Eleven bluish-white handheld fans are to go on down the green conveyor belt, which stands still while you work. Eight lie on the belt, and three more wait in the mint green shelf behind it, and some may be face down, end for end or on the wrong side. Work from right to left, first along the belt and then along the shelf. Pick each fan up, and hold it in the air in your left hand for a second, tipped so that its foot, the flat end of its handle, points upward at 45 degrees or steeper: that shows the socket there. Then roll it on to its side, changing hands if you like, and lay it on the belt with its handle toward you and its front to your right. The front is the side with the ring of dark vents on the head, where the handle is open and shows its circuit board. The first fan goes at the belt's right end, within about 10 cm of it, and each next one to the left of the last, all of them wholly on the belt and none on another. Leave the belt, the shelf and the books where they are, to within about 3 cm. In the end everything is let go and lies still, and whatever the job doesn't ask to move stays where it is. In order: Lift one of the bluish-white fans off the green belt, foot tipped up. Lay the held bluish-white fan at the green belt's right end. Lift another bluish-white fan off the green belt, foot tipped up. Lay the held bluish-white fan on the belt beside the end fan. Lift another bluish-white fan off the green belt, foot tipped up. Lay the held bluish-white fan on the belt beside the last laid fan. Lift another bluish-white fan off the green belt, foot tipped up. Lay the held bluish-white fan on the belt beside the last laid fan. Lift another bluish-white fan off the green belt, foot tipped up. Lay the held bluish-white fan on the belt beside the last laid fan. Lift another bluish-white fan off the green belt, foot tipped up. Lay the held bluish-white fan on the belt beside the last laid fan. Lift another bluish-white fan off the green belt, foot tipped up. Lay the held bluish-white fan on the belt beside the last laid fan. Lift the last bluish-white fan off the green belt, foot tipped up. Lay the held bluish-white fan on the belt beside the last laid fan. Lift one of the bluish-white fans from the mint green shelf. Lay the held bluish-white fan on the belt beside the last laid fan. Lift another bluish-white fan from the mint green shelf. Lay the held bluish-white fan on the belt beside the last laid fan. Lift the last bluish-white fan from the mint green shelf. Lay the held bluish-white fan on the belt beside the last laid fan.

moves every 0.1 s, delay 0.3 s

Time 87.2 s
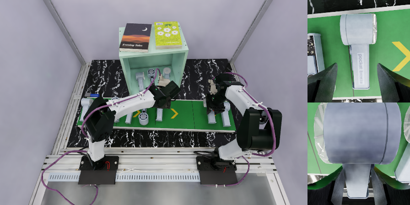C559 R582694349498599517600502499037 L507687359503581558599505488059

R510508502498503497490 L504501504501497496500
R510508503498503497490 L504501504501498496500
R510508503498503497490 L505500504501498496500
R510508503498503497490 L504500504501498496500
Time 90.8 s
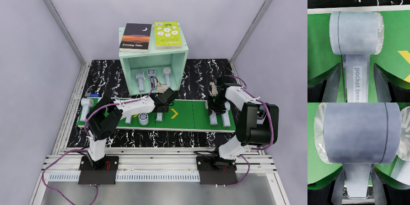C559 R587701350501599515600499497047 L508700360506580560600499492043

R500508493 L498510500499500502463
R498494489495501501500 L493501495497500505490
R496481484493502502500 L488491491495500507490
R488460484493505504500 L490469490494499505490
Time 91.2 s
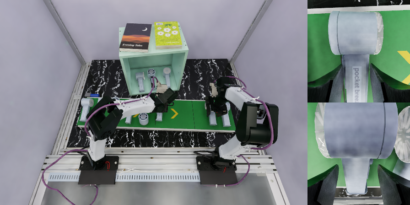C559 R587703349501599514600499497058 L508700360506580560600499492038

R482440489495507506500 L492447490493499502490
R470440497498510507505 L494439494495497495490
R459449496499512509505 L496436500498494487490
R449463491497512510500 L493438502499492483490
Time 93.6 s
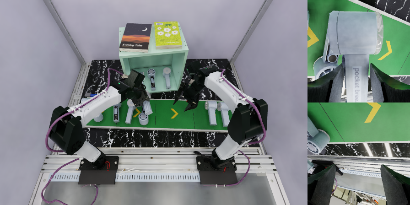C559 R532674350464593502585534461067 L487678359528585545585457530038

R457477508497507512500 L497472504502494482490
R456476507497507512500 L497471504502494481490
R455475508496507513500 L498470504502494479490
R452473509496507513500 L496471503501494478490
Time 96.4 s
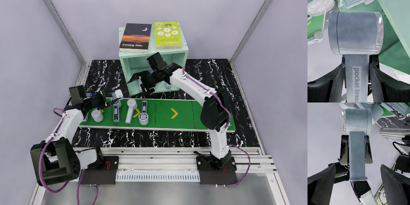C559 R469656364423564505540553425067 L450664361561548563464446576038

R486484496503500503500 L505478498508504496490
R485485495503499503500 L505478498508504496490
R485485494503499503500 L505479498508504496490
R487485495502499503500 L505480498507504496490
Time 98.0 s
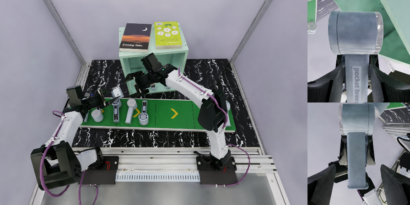C559 R463652361421562504539555426067 L451659360565540564462444574038

hold
hold
R493499499501502499500
R485499497501504498500
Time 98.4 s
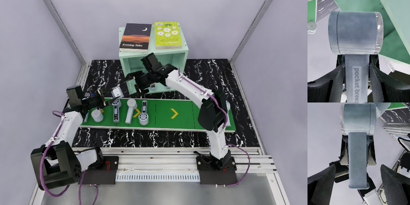C559 R462652361421561505539555426067 L451659360565540564462444574038

R477499492501503498500
R473502488
R477508489
R483510492498501498500
R489509496
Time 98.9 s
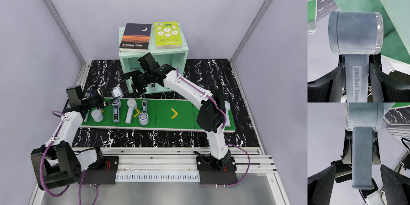C559 R458649360421561507537557427067 L451659360565540564462444574038

R491506498499500499500
R494504498500499500460
R496504498500499500460
R498506497499499499460
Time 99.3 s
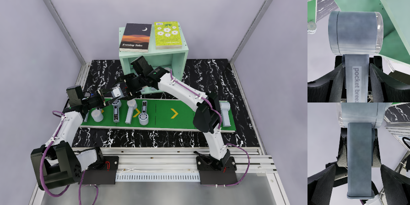C559 R452651356422562507538556427067 L451659360565540564462444574038

R499503500500499500463 L501502499
R499503500500499500463 L502502499
R499503500500499500463 L501502499
R499503500 L501502499499501501527
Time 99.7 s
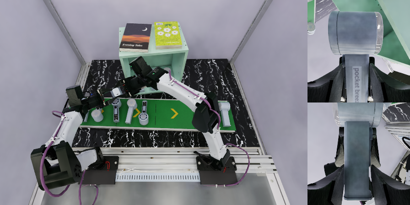C559 R451651356422562506539556427037 L450659361564540565461444573038

R499503500 L500501499499501501527
R499503500 L501501499500501501526
hold
R500495499
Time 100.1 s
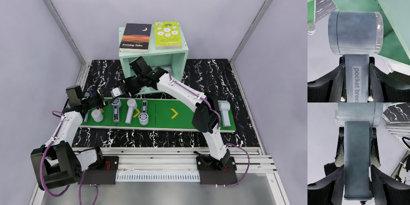C559 R451651356422562506539556427037 L450659361564540565461444573049

R500493499
R500493499
R500493499 L496502490499503500500
R500493499 L492503480499507500500
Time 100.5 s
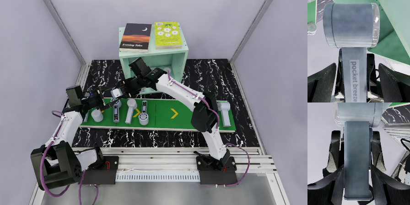C559 R451654356423563505540555426037 L450659361564541565462444573063

R500494499 L481505474500507502500
R500494499 L472505471501507504500
R500494499 L481504476501507502500
R512498498505498497490 L498509483501510508500
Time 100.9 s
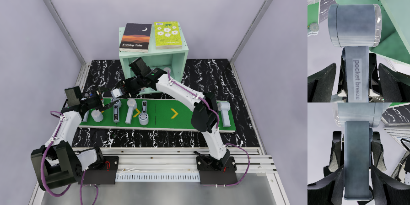C559 R451654356423563505540555426037 L448660359565542564464443574063

R525502498509497492490 L515514490501512514500
R539506497512496488490 L523515492501514516493
R552510495513497484490 L521516495501513517493
R558512496513498483490 L517517496501511516494
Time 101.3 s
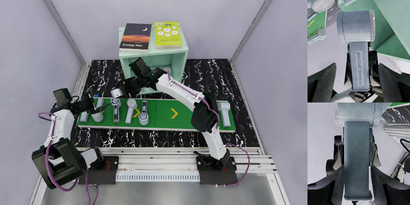C559 R451654356423564505541556428037 L441661354563545563471439573063

R561515499514499482490 L515519497500510516500
R561520499513498481490 L515519497500510516500
R561524498513498480490 L515519497500510517500
R561526497512498480490 L515519498500510517500
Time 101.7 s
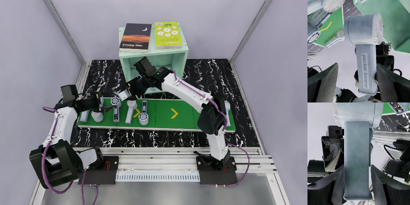C559 R461654353429570509551560438037 L448663352565552556491433574057

R562526497513498479490 L514519498500510517500
R560524498513499480490 L512519498499510517500
R560524499514499480490 L512519498499510517500
R561525500514499480490 L512519498500511518500
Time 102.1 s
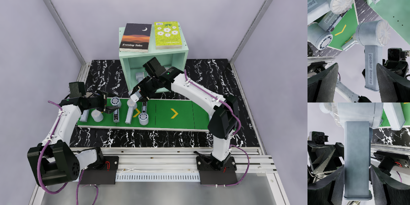C559 R476657353438577516561560448037 L454666351563560549510431571057

R558524500513499481490 L511519498500510517500
R558524502514499481490 L510519499500511518500
R559524502515499480490 L509519499499511519500
R554522503514499481490 L508518500499510518500
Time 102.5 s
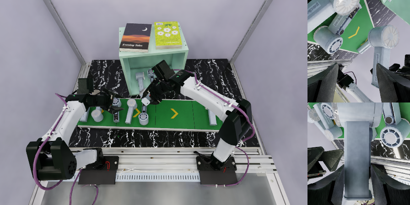C559 R490661351448582525570557458037 L460669351559569543530432568057

R554520504515500481490 L508518499499510518500
R555519505516500481490 L507519498500511519500
R553520505514500482490 L505518499499510517500
R555520504515500481490 L505518499500511518500
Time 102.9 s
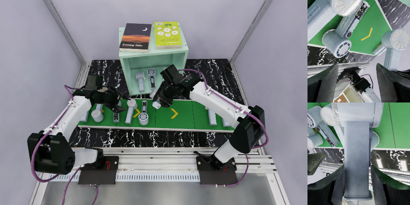C559 R503665350459585533579552468037 L465672350553576537548437561057

R556520506516500480490 L505519500500511519500
R552520504514500481490 L505517499500510518500
R555520504514501480490 L505517500500511519500
R556519505516501479490 L503518500499512520500
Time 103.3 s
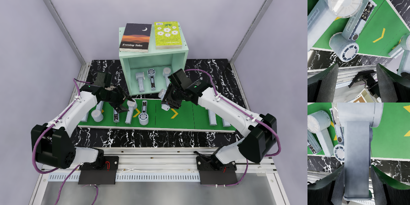C559 R515667349468584543586545477037 L468675350546583532564444554057

R551519504514501480490 L502517500499510518500
R554519503514501480490 L503518500499512519500
R555518505515501479490 L502519499499513521500
R547518505512502482490 L500515500499511518500
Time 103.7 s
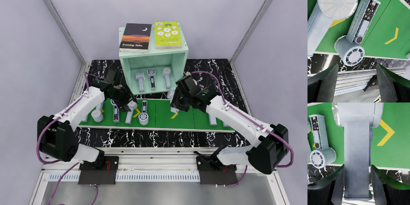C559 R528671348477582553593535486037 L472677351537589528578454543057

R547517503512502482490 L501516500500512518500
R546516504513502482490 L499516500500512520500
R550519502513502481490 L501517501500514521500
R552519501513503480490 L503517502500515522500
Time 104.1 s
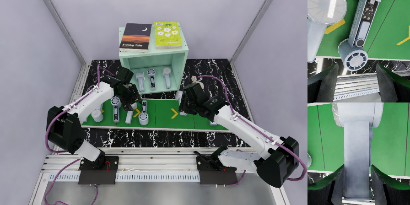C559 R539674347485577562597524493037 L476680351528593524588466531057

R547517503513503482490 L500517501499514521500
R543517504512503484490 L497515501499513521500
R537520503509503487490 L496513501500512519500
R532522503508503489490 L496512501500512519500
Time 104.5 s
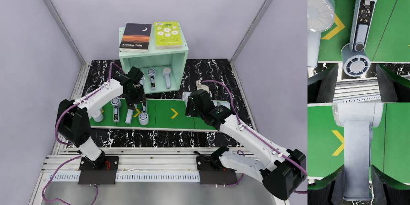C559 R549677346491571570599514498037 L480683352517596522596479517057

R526525503505503491490 L499512501500509515500
R523527502504504493490 L503511503500506511500
R520526503503505494490 L499510501500503508500
R517525502502505496490 L495508500499501507500
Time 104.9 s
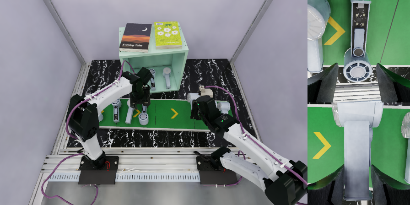C559 R556681345495565575600506501037 L483685354507598521600492504057

R515523502502505497490 L493506499499500506500
R515523502501505497490 L493506499499500506500
R514523501501505497490 L493506499500499506500
R514522500500505497490 L493507499499499506500
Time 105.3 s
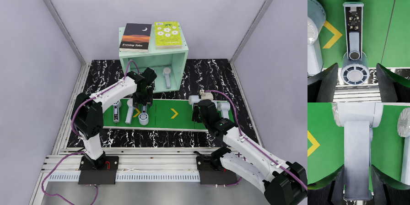C559 R559687345497564577600503502037 L485686354505598521600495499057

R513522500500504497490 L494506499499499505500
R514522500499505497490 L496505498499499503500
R513520499499504497490 L498502499
R513520497498505497490
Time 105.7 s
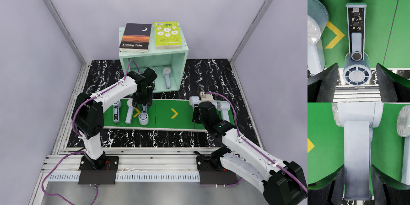C559 R561690346498563578600503501037 L484687354502598521600498499057

R513521495497505496490
R514522494497505496490
R515522494496505496490
R514520494496505496490
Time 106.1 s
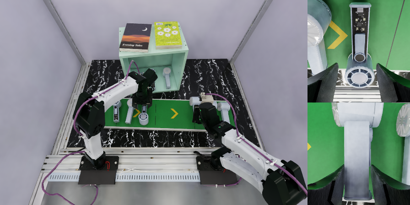C559 R561692346498563578600503501037 L483688354500598520600501499057

R513517495497505496490
R512516495497505496490
R512516495497505496490
R512516496497505496490
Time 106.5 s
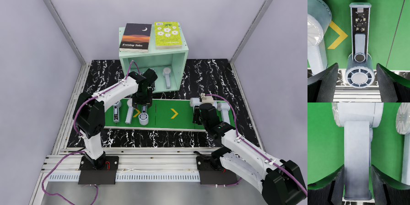C559 R562694346498563577600503500037 L483688354499598520600501499057

R512514496498505496490
R510508498499504497490
R507501501501503499490
R503498502
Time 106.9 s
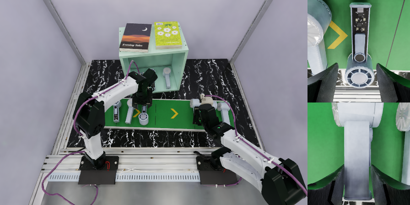C559 R563696344500565576600501500037 L483688354499598520600501499057

R501498502
hold
hold
hold
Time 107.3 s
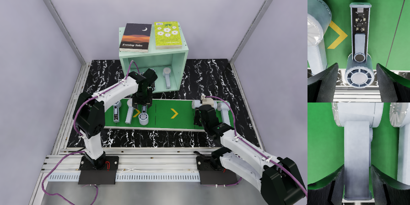C559 R565698344503565575600499496037 L483688354499598520600501499057

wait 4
L505505504503501499500
L508512508505501497500
R502504498 L508521508505501497500
R504508497 L508527507504501498500
R505511497 L506525507504501498500
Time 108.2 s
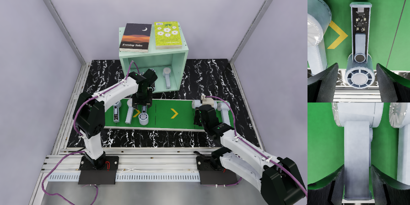C559 R565698345504565576600499496037 L483689354499598520600501499057

R503510498500499499490 L505524506503501499500
R500506501 L504521505
R498505502 L503519505
R498505501 L502517504500500501500
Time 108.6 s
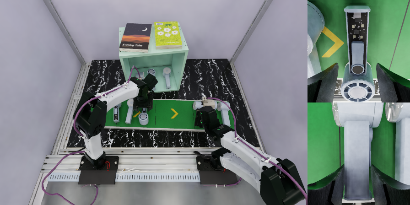C559 R567700343505566575600499494037 L484696354501598522600499498057

R498504501 L501516502
R499504500499498499522 L499514501498500502460
R499503500499498499522 L498514499497500503460
R499503499499498499521 L497513498497500503460
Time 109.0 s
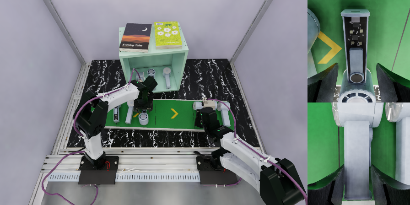C559 R568701344505564576600500494037 L484699354502597523600498498057

R500505497497498499500 L498513499497500503471
R500507496496499498500 L498513499497500503471
R500507496496499499500 L498513499497500503471
R505497489493499496500 L495503493495501504490
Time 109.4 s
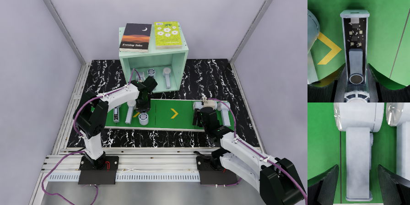C559 R567700345504563578600500495058 L484699354502597523600498498030

R509484484491500494500 L491492487492502506490
R508461484493498492500 L496472488493505503490
R505441489497497491500 L502453489495508499490
R499444486500492486500 L515450496501512492490
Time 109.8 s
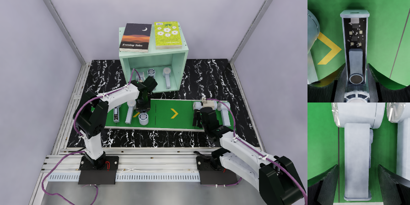C559 R568702343505566575600498496058 L484699354502597523600498498030

R494459480500487482500 L528453503508516485490
R490476473498484478507 L531461500510519481490
R492481473499484477507 L534463498511521479490
R492477477501484477508 L534467496511523477490
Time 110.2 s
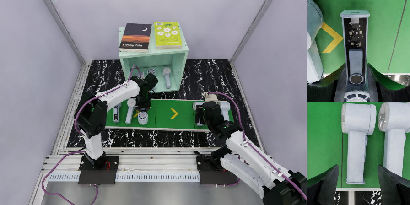C559 R566686342504564577600492501058 L484693352502598518600499494030

R493473481503484478500 L533470493511524477490
R493472482504485478500 L534471492511526476490
R493472483504485478500 L535470492511526475490
R493474484503484477500 L537467494512526474490
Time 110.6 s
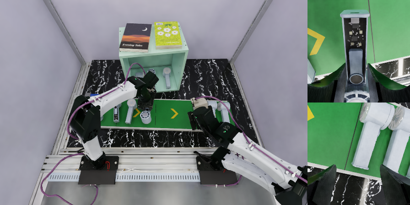C559 R559681334499565576593474524066 L491687350520595522596485477030

R494474485503484477500 L537465494513526474490
R494474487503484477500 L537464493513527473490
R493474487503483477500 L536463492513527473490
R493474488503483477500 L535462491513527472490
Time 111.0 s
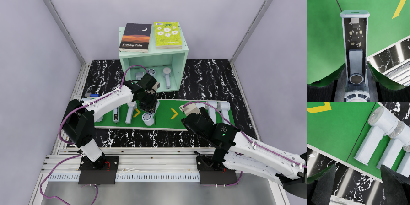C559 R553675329494564577580457542067 L498685346540590520586471458030

R494475488503482477500 L534461491513527472490
R493475489503482477500 L534460491514528472490
R493476489503481477500 L533458491514528471490
R493476490503481477500 L532457491514528471490
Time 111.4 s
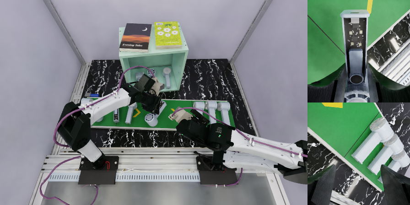C559 R547670324490565575560444557067 L504682343558580514570460440030

R493476491503481477500 L530456490514527470490
R493476493502481477500 L528455489514527470490
R493476493502480477500 L526455489514527470490
R493477494502479477500 L525454488514528470490
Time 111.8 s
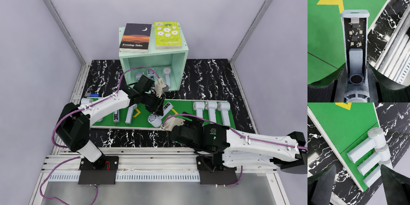C559 R541665320487568572535435567067 L511678340573568504547453426030

R493478493501478477500 L523455489514528470490
R493479493500478477500 L521457489513528471490
R492479494500478477500 L520460490512528471490
R493480494500478477500 L519463491511527472490
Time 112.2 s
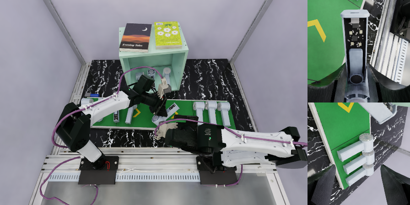C559 R536660319485569571509430571067 L517673336584553491521451415030

R493481495500478476500 L518463492511527472490
R494482496499477476500 L517460493512526472490
R494482497499477476500 L516456495512525472490
R494482497499477477500 L514460498510519477490
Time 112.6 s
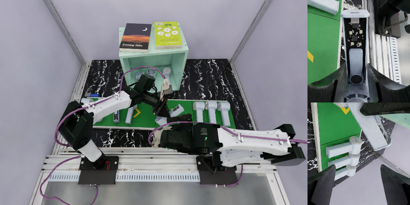C559 R532655318485572567482431570067 L521669332589538475495453412030

R494482498499477477500 L511466500508514482490
R494482499498476477500 L507472501506510486490
R495482499498476476500 L505475501506508488490
R495483501498478479500 L504476502506507489490
